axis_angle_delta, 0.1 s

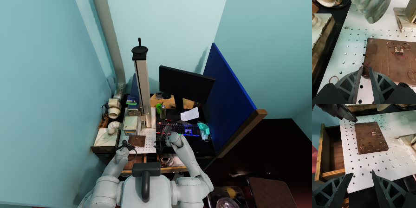R 390 -22 85, 19 68 -71, 97 -26 1, 40. L 416 226 42, 70 8 -71, 9 -100 -3, 17. Camera -84 -59 1163, 66 2 -76, 0 -100 -2

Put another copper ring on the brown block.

right position: 0.0 0.0 0.0; gripper: 4.0
left position: 0.5 -4.5 -0.1; rotation: -0.30 -0.09 -0.95 4.6; gripper: 1.3
